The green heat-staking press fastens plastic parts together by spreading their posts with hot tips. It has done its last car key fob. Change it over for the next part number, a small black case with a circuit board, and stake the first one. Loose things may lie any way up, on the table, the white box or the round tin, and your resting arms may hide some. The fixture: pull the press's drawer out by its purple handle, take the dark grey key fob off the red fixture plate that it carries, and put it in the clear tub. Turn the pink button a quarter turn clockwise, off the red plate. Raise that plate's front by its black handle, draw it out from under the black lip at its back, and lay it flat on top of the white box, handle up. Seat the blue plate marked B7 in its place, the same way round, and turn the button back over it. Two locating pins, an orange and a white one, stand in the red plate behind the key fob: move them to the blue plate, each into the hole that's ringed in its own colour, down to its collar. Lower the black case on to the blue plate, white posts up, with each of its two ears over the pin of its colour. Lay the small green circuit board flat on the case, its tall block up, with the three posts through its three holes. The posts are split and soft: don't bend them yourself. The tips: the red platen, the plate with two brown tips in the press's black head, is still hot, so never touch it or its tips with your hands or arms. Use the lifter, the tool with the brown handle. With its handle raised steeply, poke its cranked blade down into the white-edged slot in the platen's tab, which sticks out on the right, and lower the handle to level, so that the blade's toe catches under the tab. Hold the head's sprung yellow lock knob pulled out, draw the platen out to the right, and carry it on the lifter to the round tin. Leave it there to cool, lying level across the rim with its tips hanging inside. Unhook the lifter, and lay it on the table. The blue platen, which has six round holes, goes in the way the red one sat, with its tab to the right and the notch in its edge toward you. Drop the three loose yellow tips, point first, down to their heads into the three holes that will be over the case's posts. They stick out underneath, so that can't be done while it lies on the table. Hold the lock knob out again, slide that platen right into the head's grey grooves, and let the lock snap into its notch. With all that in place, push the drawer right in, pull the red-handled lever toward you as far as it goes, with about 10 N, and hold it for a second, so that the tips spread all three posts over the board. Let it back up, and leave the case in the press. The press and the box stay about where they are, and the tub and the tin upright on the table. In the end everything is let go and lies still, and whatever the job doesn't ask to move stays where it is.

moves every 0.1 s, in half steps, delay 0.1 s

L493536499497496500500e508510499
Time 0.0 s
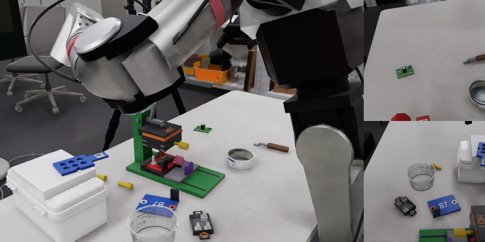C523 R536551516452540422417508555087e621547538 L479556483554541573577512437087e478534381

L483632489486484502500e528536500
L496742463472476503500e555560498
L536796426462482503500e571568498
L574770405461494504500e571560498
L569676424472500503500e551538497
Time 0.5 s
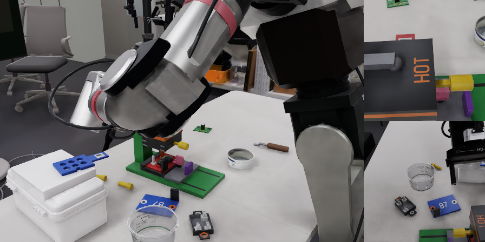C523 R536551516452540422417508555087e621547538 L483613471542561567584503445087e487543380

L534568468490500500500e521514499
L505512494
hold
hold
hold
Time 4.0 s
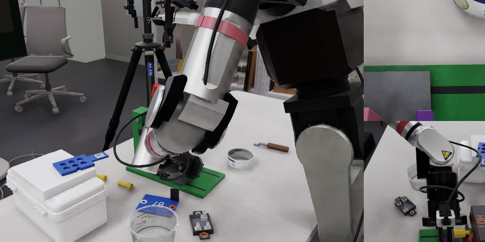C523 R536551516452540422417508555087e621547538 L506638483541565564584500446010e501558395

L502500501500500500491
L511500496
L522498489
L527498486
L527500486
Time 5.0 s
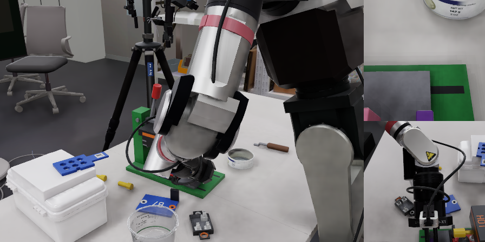C523 R536551516452540422417508555087e621547538 L515638478541565564584500446010e505557389

L527500486
L528500484
L527500486
L524498486
L523500488
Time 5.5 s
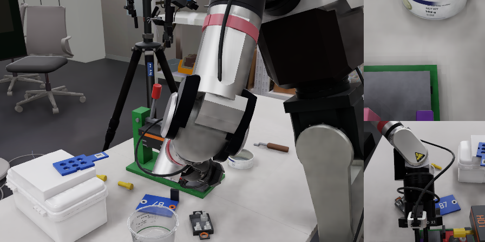C523 R536551516452540422417508555087e621547538 L521638474541565564584500446010e508557385

L516500493
L516500493
L518500491
L518500491
L516500493
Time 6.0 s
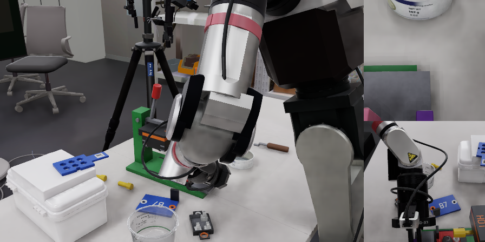C523 R536551516452540422417508555087e621547538 L524638472541565564584500446010e510556383

L515500494
L515500494
L513500493
L512500494
L511500496
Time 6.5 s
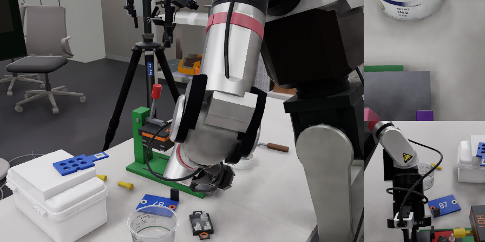C523 R536551516452540422417508555087e621547538 L526638470541565564584500446010e511556381

L511500496
L512500494
L512500494
L511500496
L511500496
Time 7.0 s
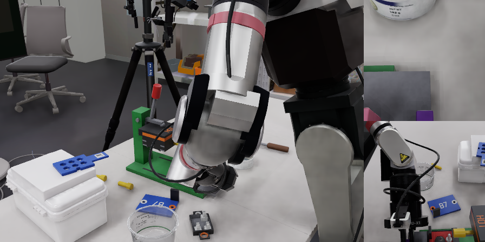C523 R536551516452540422417508555087e621547538 L528638469541565564584500446010e512555380

L511500496
L511500496
L512500494
L512500494
L508500496
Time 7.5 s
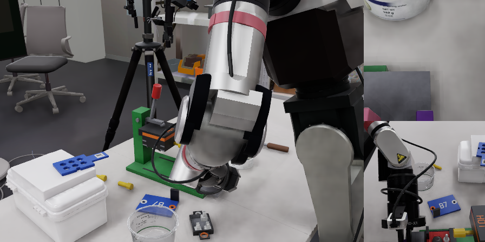C523 R536551516452540422417508555087e621547538 L529638468541565564584500446010e513555379

L507500498
L507500498
L507500498
L507500498
L507500498
L507500498
L507500498
L507500498500502500514
L507500498500502500513
L507500498500500500509
hold
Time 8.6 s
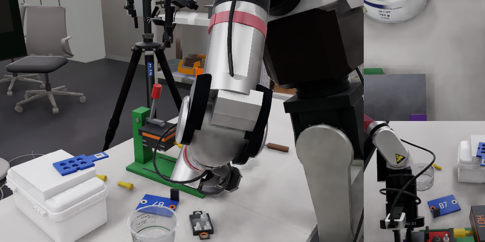C523 R536551516452540422417508555087e621547538 L531638468541565564584500446021e513555379

hold
hold
L494494495
L492488488
L481472469
L474458456
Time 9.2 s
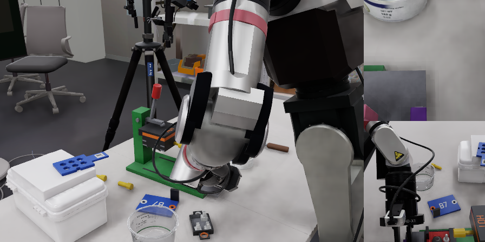C523 R536551516452540422417508555087e621547538 L529635465541564565584501446021e511553377

L469466478501514508500
L471474507502528517500
L468474523502532522500
L471476520504532524500
L471476520504532524500
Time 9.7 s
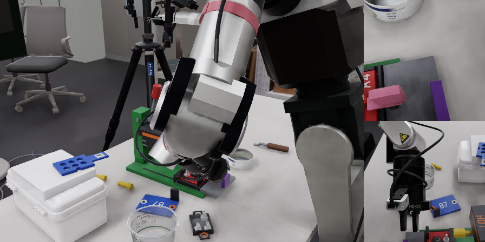C523 R536551516452540422417508555087e621547538 L521627465544570556570513430021e503549375

L469476519502532522500
L483486512503518513500
L495496503502506504500
hold
hold
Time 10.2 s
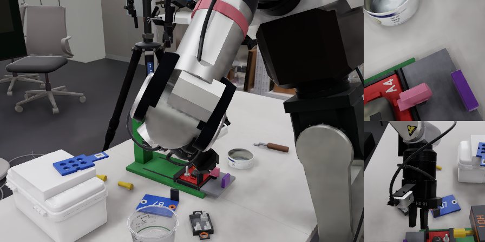C523 R536551516452540422417508555087e621547538 L517624468544573552558521421021e496549380

hold
L500498503501514508500e492502509
L497492516507548529500e474504533
L484482533513584554500e452506559
L456474545514602573500e440500580
L434466550514600578500e441492583
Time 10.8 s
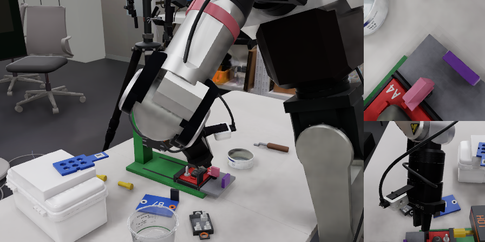C523 R536551516452540422417508555087e621547538 L512622472538587533497537407021e489549388

L430462546509582569500e449488572
L449470531504550547500e468490549
L479486516502520517500e488496521
L499498504
hold
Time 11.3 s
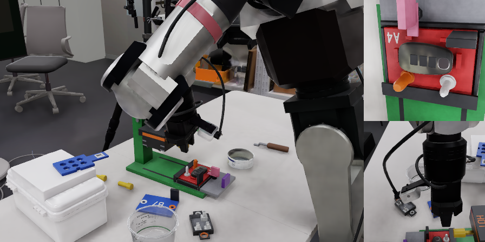C523 R536551516452540422417508555087e621547538 L502616479518595525448531420021e481547400

hold
hold
hold
L504510501496500505518
L512520502491498508518
L519524502488500508509
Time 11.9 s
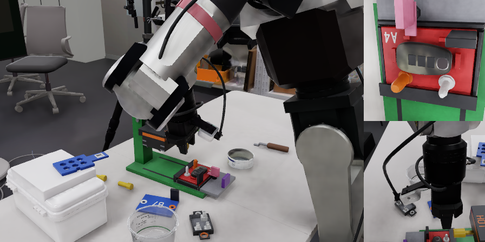C523 R536551516452540422417508555087e621547538 L503618479515596522448527419038e482548402

L513516503491500505500e491498531
L512516502491500505519e486494533
L510520503491500508519
L517524504488500508509
L512518502491500505500
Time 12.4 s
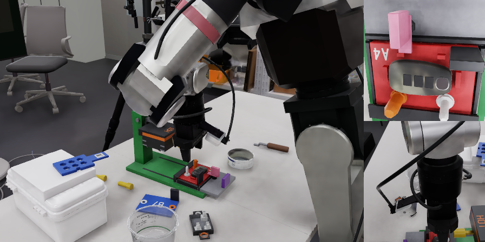C523 R536551516452540422417508555087e621547538 L506623480509599512448515416057e482550411

L512516502492500507517e492492535
L513522500488500508517e490490544
L516522505488502508508
L512516502492500507500
L507520501
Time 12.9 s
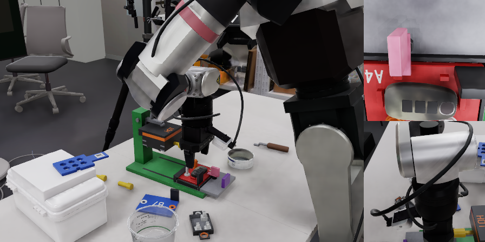C523 R536551516452540422417508555087e621547538 L510628481503600504447505415073e483550420

L504526501496500502500e494490526
L507530501496500502500e492488532
L503528503496502505500
L506528499
L504520501497500500500
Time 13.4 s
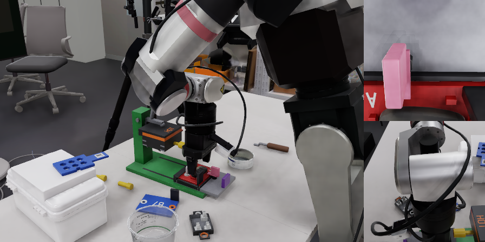C523 R536551516452540422417508555087e621547538 L511635481500600501447501415073e484550426

L501516498
L504514498e494492513
L504510498500500500472e491492511
L497502500502500501472
L498500499500500500485
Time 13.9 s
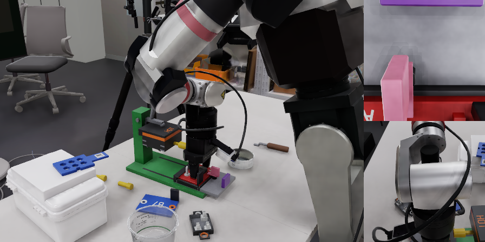C523 R536551516452540422417508555087e621547538 L511637481500600500448500415057e484549428

L500502497500500500489
L500502500500500500489
L500502500500500500489
L501476498
L500452500
L492428488500496500490
L486416473500492500490e445454482
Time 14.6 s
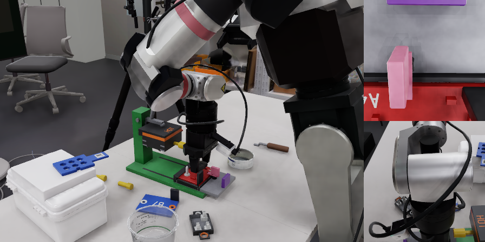C523 R536551516452540422417508555087e621547538 L511629479500600499449499414057e480546425

L476424450502486501490e436444464
L467436430502482501490
L466444418500480500490
L467442422500480500490e455436435
L469442424498480499490e455424441
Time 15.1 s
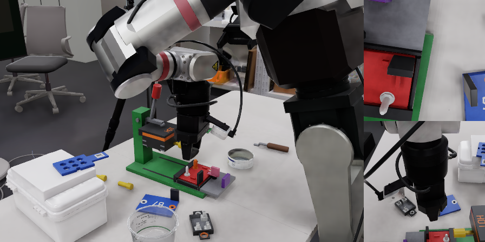C523 R536551516452540422417508555087e621547538 L503611462500600500465500406057e468534412

L466442427500480500490
L481466457500488500490
L497490487
hold
hold
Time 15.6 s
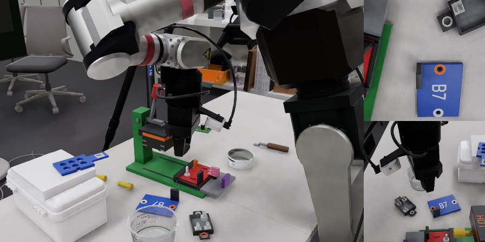C523 R536551516452540422417508555087e621547538 L498604453500600500473500404057e463524401

hold
L501504498e502502494
L498514493503496497490e508508478
L491526485503490493490e515512456
L483536471503486493490e523512436
L475544457503484493490e530510424
L469550439502484494490e536504416
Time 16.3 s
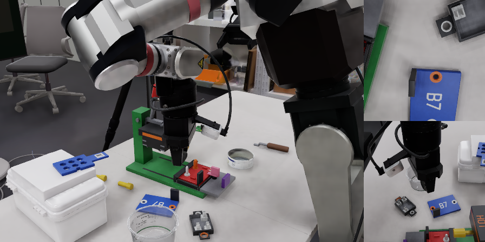C523 R536551516452540422417508555087e621547538 L496611448506600503481504402057e468525390

L460552422500486500490e542496413
L457548406497488503490e544488417
L458542396496490505490e542480426
L460534396495492506490e539474436
L467526404492496507490e532476451
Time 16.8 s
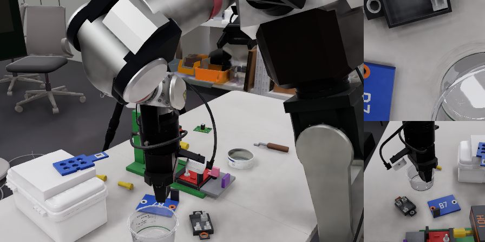C523 R536551516452540422417508555087e621547538 L485622424503600503491503401057e477523371

L476518424493498505490e522480466
L485510455e513486480
L492504481e506494492
L498500496
hold
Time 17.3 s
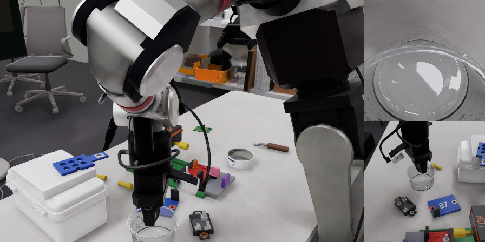C523 R536551516452540422417508555087e621547538 L481625414501600500491500400057e481520365

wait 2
L498512499
L500524500
L503530500
L500528500
L499528502
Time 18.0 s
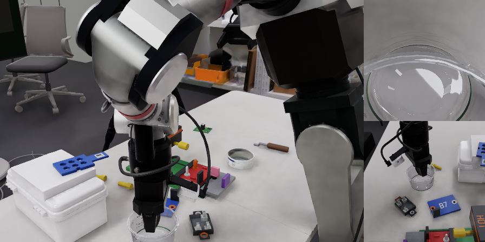C523 R536551516452540422417508555087e621547538 L482630413501600500492500400057e483523366

L500526503
L500526503
L499528502
L499528502
L500528500
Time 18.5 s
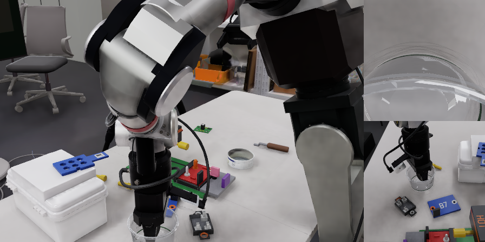C523 R536551516452540422417508555087e621547538 L481637413501600500492500400057e484528367

L502528501
L502520501
L500514503
L499514502
L499508502499502502514
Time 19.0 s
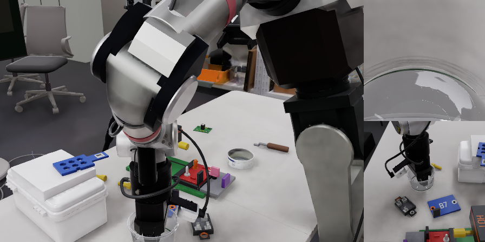C523 R536551516452540422417508555087e621547538 L482642413501600500492500400057e486532369

L499502502499502502508
hold
hold
hold
hold
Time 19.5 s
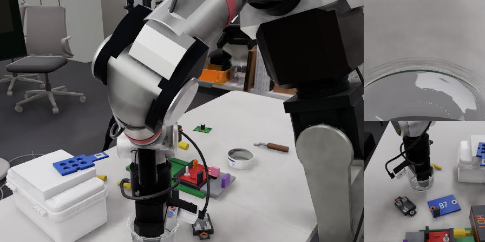C523 R536551516452540422417508555087e621547538 L481642414500600500491500400065e485530368

hold
L500476500
L500450500
L498420499
L501402498
L500440500
L501484498
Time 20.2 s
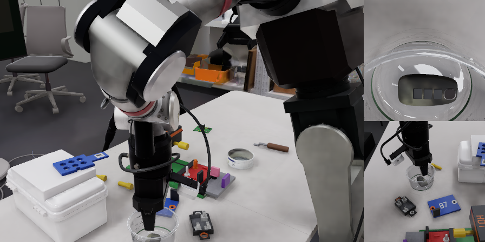C523 R536551516452540422417508555087e621547538 L481625414500600500491500400065e482521365

hold
hold
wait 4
R498504499e497502500
R492514494503498500500e490506500
R484530485504494498500e482510501
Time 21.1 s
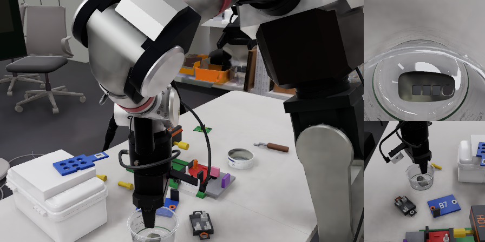C523 R536553515452541422417507555087e619548538 L482625414500600500491500400065e481520365

R476544476506490499500e472514500
R471558466508486499500e463518498
R468568456514482498500e454522496
R467576445516476500500e447522496
R470582435518470499500e443522495
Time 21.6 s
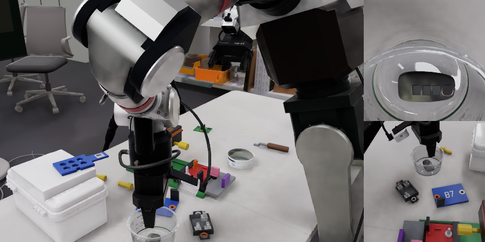C523 R528569506465550421409503542087e610552537 L482625414500600500491500400065e481520365

R474588427523466500500e437520493
R477590423529462503500e433518490
R486592422532458505500e430516488
R495592424533452506500e430512485
R500592430538448507500e429508484
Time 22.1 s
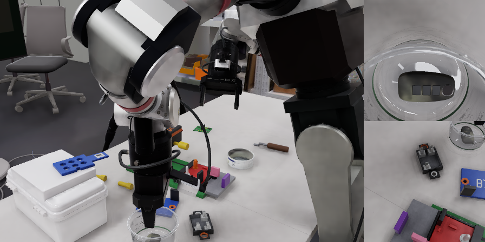C523 R524594486491570430400494506087e593556534 L482625414500600500491500400065e481520365

R504588441541446513500e429504484
R506582454541444515500e434502483
R505576468541442515500e435498481
R501568480542442518500e439496480
R499558492542446518500e447494483
